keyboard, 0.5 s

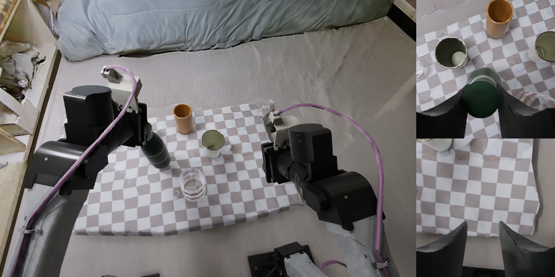R 172 540 220, -18 74 65, 96 0 27, 37. L -176 471 299, 17 59 79, 98 -1 -21, 32. Camera 755, 0 87 49, 100 0 0

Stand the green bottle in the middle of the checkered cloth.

L> d27 f45 w25 k4 e6 j1 x32
